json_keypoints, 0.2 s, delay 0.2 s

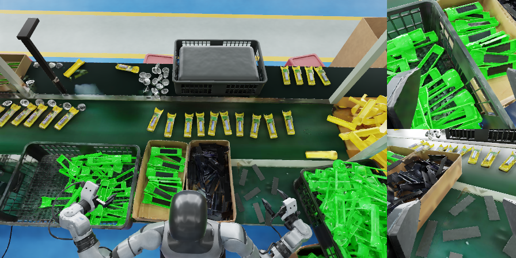R 173 -340 189, 84 50 -23, 49 -87 -8, 80. L 156 352 259, 71 -39 -58, -45 -89 6, 80. Camera -97 0 1197, 51 1 -86, 3 -100 1
{"right": {"points": [73.0, -399.7, 216.4, 149.0, -296.9, 193.1, 198.0, -383.4, 184.9]}, "left": {"points": [70.4, 399.5, 329.2, 133.6, 307.5, 262.6, 178.0, 396.7, 256.4]}}

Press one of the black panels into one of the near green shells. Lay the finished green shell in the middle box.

{"right": {"points": [73.3, -371.6, 196.2, 149.4, -274.7, 154.7, 193.7, -363.9, 147.9]}, "left": {"points": [70.2, 409.2, 300.2, 140.1, 327.8, 226.8, 173.7, 421.7, 222.5]}}
